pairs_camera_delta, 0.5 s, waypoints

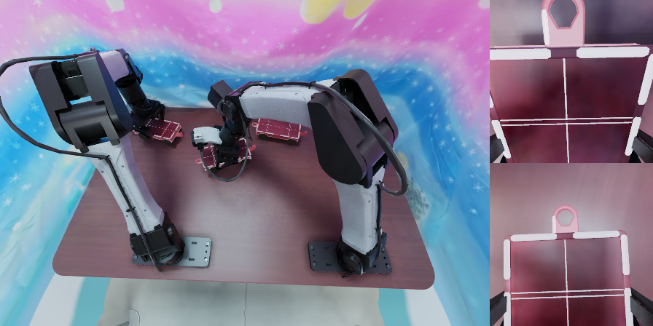R -88 -19 615, -45 56 69, -25 -82 51, 74. L -322 -123 695, 3 53 85, 29 -82 50, 74. Camera 575, -1 -50 -87

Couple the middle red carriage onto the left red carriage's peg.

R: position x=+3 y=-39 z=-5 rotation rx=+0.7 ry=+6.7 rz=+12.4 grip=-13 | L: position x=+35 y=+30 z=-44 rotation rx=+1.6 ry=-4.5 rz=-6.3 grip=-13
